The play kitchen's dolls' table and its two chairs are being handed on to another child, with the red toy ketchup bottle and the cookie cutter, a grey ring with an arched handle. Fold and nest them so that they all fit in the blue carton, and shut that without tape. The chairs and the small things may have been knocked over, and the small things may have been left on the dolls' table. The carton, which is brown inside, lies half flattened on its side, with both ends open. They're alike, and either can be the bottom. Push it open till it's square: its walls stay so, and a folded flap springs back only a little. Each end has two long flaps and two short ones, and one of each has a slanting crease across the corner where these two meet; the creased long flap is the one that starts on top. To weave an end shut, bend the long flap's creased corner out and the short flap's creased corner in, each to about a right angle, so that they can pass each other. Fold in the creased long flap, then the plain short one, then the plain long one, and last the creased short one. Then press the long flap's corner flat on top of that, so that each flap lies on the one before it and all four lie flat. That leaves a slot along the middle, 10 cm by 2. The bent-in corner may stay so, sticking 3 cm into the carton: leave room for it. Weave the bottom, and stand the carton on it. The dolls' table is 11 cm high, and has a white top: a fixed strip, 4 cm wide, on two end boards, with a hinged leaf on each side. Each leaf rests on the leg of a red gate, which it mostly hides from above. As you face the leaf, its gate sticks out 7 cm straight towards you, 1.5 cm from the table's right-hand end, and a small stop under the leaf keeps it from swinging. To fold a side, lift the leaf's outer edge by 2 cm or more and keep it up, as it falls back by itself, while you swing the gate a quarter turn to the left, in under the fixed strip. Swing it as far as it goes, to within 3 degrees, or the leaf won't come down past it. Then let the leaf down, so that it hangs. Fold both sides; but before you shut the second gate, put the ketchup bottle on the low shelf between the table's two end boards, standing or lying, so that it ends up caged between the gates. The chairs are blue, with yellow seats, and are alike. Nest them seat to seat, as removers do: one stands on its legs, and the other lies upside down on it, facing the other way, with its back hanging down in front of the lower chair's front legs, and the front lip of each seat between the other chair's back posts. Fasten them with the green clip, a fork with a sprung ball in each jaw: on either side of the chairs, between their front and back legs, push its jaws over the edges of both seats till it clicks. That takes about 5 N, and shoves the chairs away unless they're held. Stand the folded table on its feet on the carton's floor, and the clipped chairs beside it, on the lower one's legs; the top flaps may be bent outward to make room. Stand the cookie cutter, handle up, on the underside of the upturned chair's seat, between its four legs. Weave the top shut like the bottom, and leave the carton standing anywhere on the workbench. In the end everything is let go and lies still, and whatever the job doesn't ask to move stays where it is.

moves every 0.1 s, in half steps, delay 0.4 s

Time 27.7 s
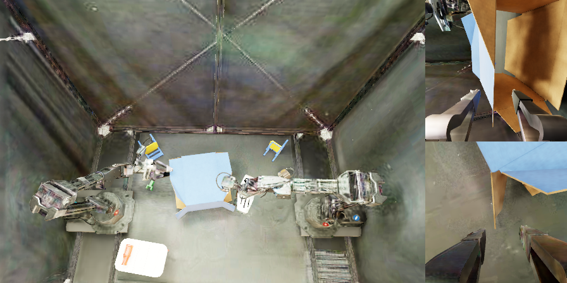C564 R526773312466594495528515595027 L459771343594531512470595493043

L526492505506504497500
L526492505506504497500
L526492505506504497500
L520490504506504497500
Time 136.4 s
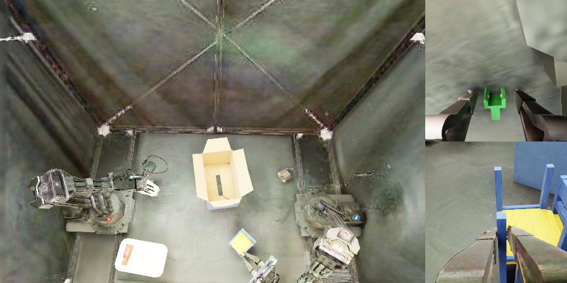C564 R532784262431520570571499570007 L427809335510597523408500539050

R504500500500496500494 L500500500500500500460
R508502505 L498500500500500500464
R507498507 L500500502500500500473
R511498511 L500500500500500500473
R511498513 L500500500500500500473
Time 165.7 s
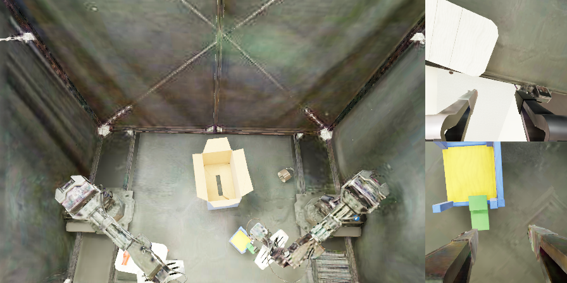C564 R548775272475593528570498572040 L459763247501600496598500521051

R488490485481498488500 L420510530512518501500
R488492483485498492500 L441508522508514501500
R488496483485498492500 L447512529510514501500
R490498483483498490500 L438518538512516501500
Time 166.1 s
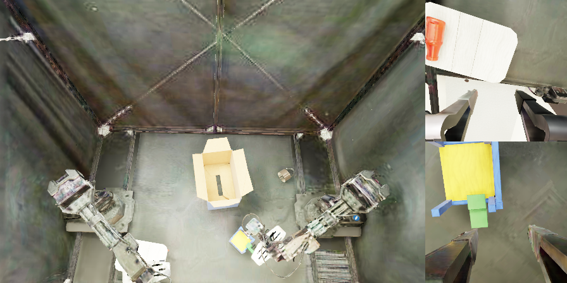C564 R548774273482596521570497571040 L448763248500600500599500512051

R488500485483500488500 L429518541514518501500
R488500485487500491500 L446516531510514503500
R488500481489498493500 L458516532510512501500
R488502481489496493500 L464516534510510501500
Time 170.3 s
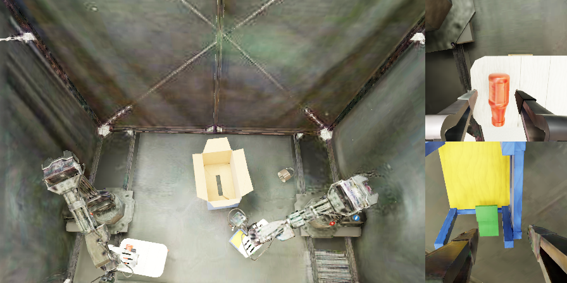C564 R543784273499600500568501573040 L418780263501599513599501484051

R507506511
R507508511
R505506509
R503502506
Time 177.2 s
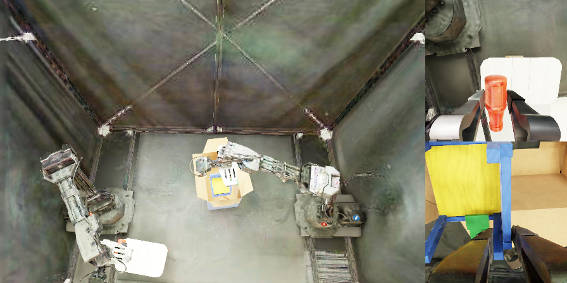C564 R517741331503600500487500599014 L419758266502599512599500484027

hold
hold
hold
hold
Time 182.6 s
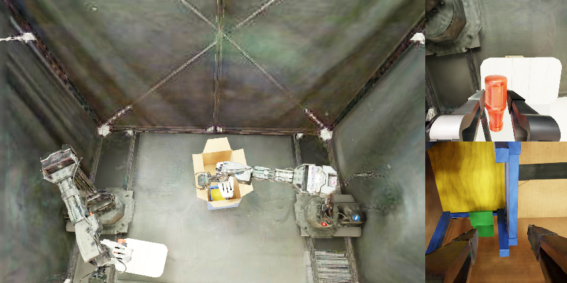C564 R517784331502600498486502599040 L419758266502599512599500484027

R478378480501504514500
R464402458502506522500
R454426445501506528500
R450444438501506528500
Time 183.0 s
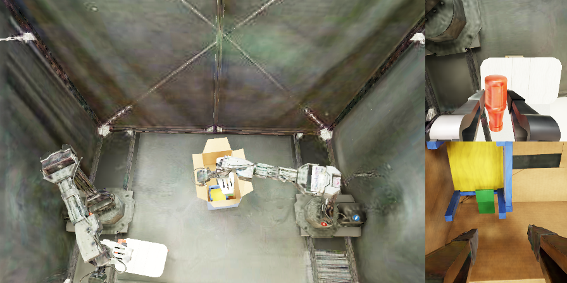C564 R516769331502600498486502599040 L419758266502599512599500484027

R446458438501508530500
R442468438503508532500
R442472438502508534500
R446486436503508532500
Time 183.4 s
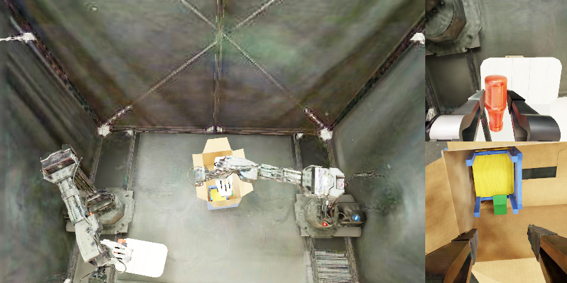C564 R510757324491600499489501599040 L419758266502599512599500484027

R448498436501510530500
R448500438501508530500
R450506442501508528500
R452516445501508528500
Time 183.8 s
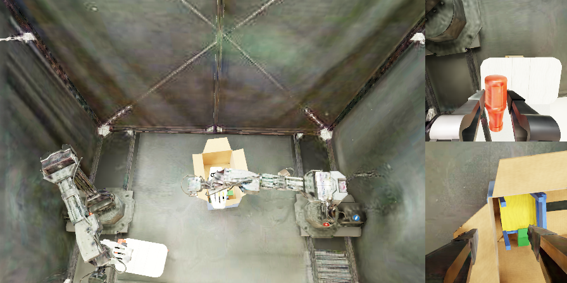C564 R500753312474597500494498600040 L419758266502599512599500484027

R452522445503508526500
R452532445503508526500
R452544445503506524500
R453548449502506522500
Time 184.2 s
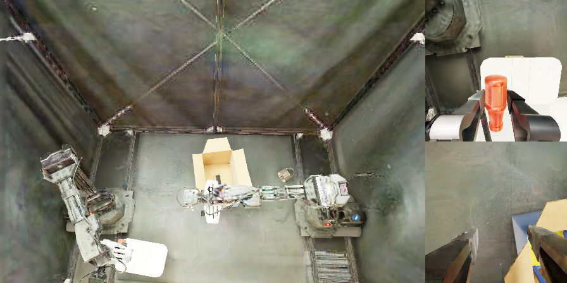C564 R491755301459591502500498600040 L419758266502599512599500484027

R455552451502506522500
R455552453502506522500
R456554455504506521500
R458554455504504521500
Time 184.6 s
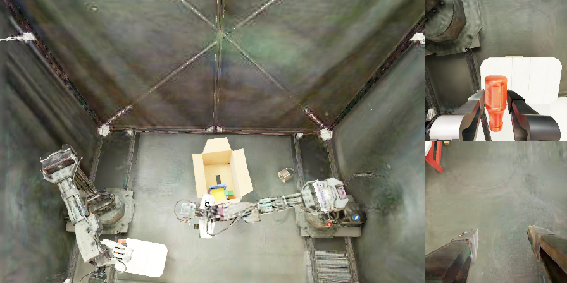C564 R483761291445583505506498600040 L419758266502599512599500484027

R460556456504504521500
R460558456504502521500
R464560458504502519500
R466562460506502519500
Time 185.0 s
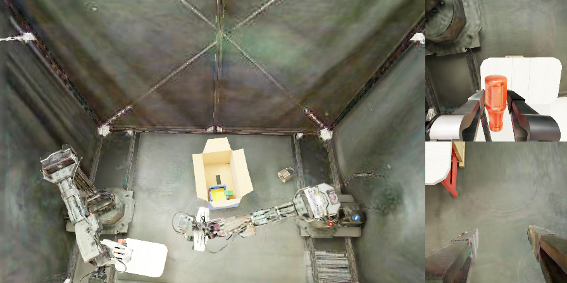C564 R475770282435576508511499599040 L419758266502599512599500484027

R468556464506500517500
R474534475505498513500
R476522479503498512500
R476516481503500512500
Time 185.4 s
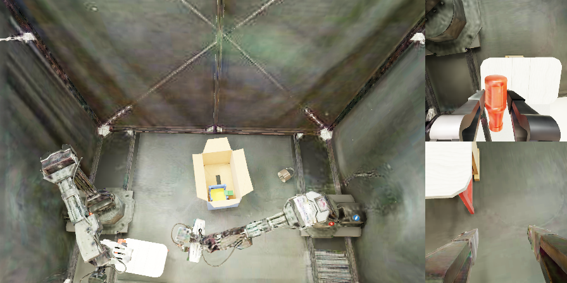C564 R469781274428568511516501599040 L419758266502599512599500484027

R480520482503500510500
R482512484503500508500
R485506486501500508500
R485500490501500508500
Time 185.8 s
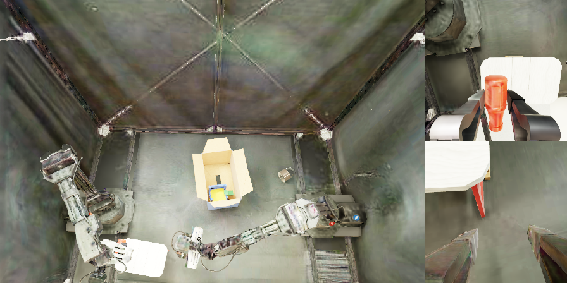C564 R465791270424564513517500599040 L419758266502599512599500484027

R487500493501500506500
R487500493501500506500
R487498491499500506500
R489498491501500506500
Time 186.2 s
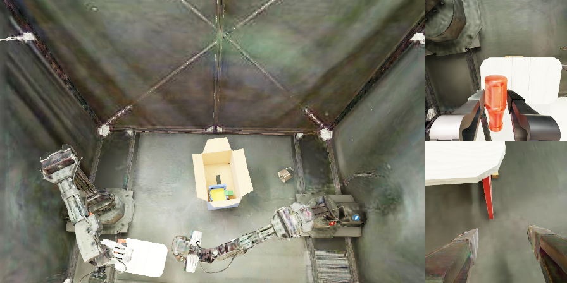C564 R463795267422561514517500598040 L419758266502599512599500484027

R490494495501500506500
R492488495
R492484499
R492484499
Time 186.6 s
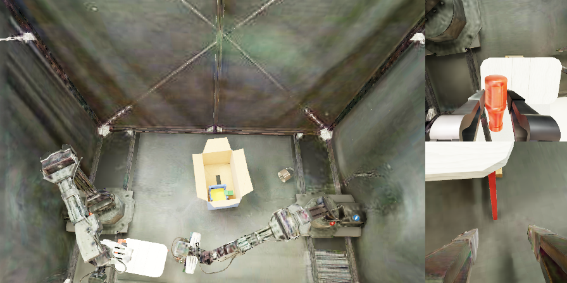C564 R462798266421560514517500598040 L419758266502599512599500484027

R494486499
R494486499
R494488499
R496490500
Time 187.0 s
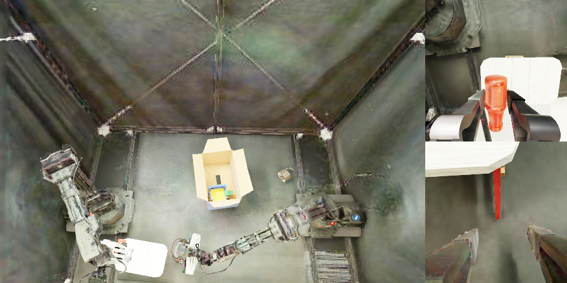C564 R462799266421559514517500599040 L419758266502599512599500484027

R498492500
R500494500
R498494500
R498496500
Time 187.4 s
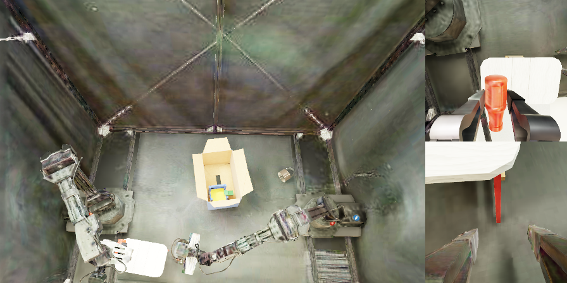C564 R461798266420558514517500598040 L419758266502599512599500484027

R500496500
hold
hold
hold
R500496500
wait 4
R482508500498498500500
R468516501
R472522503
R475532509
R474534515502500498500
R474534517
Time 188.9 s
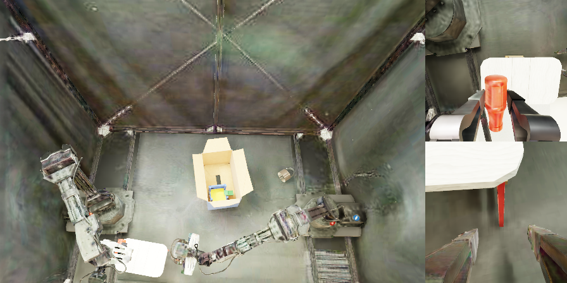C564 R460796265419557513517501599040 L419758266502599512599500484027

R482528516
R486528515
R486526515
R484528514
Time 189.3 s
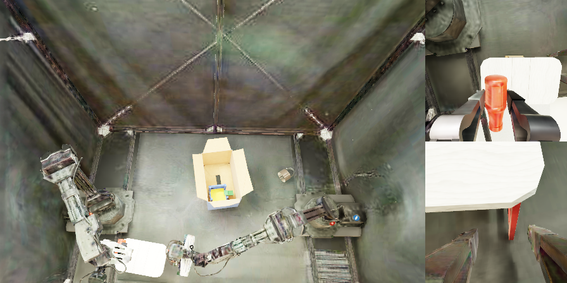C564 R455798264419557512516502599040 L419758266502599512599500484027

R484528514
R482526516
R488524515
R492520515
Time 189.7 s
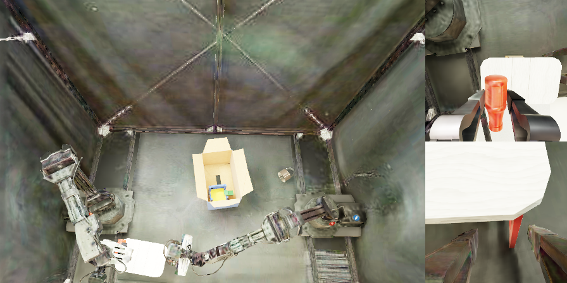C564 R453800264419557512515501599040 L419758266502599512599500484027

R497518514
R497518512
R497518512
R497518512
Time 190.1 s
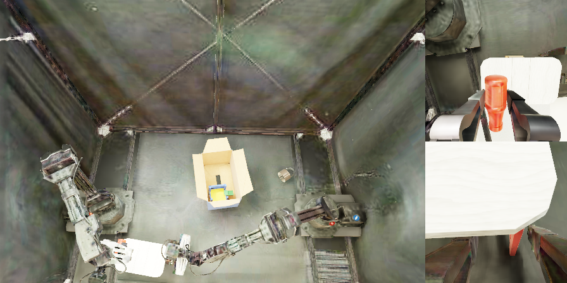C564 R451801265419557512516501599040 L419758266502599512599500484027

R499514510
R497506506
R500504502
hold
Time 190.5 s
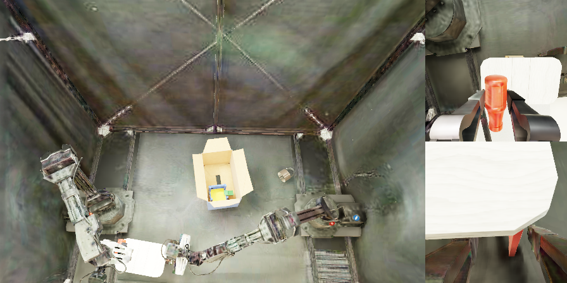C564 R451802265419557512516501599040 L419758266502599512599500484027

hold
hold
hold
hold
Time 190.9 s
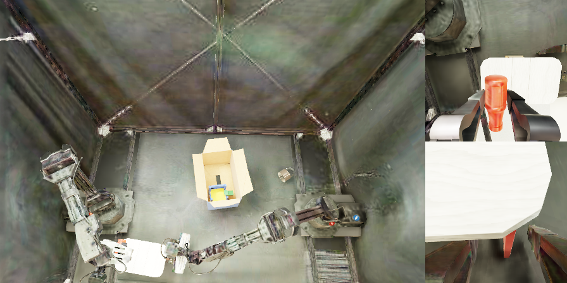C564 R451804266419558513516501599040 L419758266502599512599500484027

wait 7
R500500500500500500460
R500502500500500500460
R500502500500500500475
R500502498500500500495
hold
hold
hold
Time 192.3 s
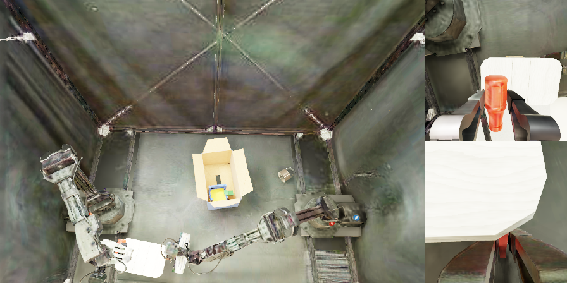C564 R451803266419557513516500599005 L419758266502599512599500484027

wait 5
R504482500 L511500495487498489490
R510462501 L521498490476496479490
R538462502500502500496 L530498487469494473490
R564462505500504502496 L534498487469492473490
R556468500 L523500492476494481490
R563468493502500504496 L525498493476492481490
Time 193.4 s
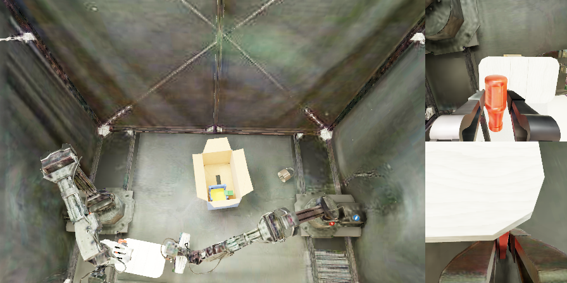C564 R451803266419558513516500599005 L420758265505600508599496484027

R571468493502502504496 L531498491474492479490
R559468492 L527496491478494482490
R561468494502500504496 L529496491478492482490
R571468497500502504496 L533496491474492479490
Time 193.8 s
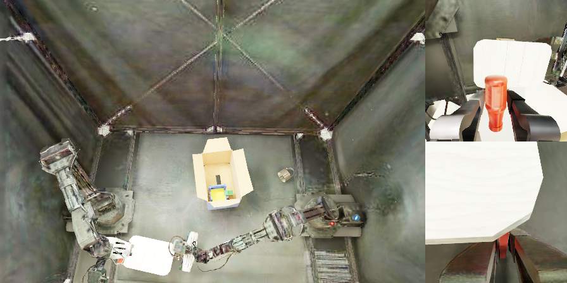C564 R460803268421559515520501598005 L425757263520598491597479490027

R559472498 L529498493480492482490
R563472497502502504496 L533496495478492482490
R572478500 L537494492474490479490
R562480499504502504496 L533496495478492482490
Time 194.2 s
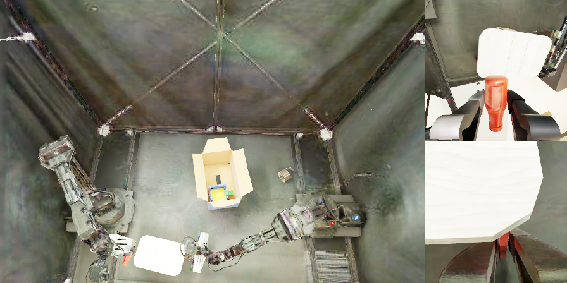C564 R471802268421559517522501598005 L429756261532592478594467497027

R564480499504502504496 L535494494478492480490
R574482502502504502497 L539494496476490477490
R562482501 L535494496480492482490
R564482503502504502497 L536494498478492482490
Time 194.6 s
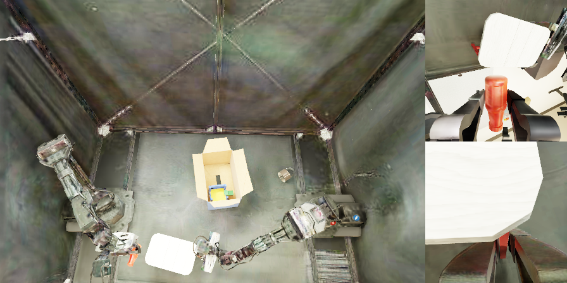C564 R483801268422559519524501597005 L435754260544583467589456507027

R574486504 L542494498474490479490
R564490505 L536496500478492482490
R566490501504502502496 L538498502478492480490
R576490506504504502496 L544498505476490477490
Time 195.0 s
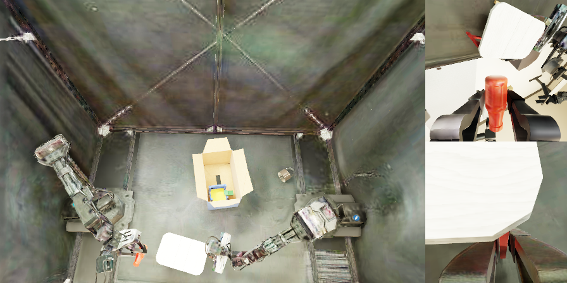C564 R493800269422559521527501596005 L441752259555572459583447518027

R564490505 L538498504480492482490
R568492503502504502496 L539504508478492482490
R578494508502506500496 L545512513474492479490
R565494509 L539510512478494484490
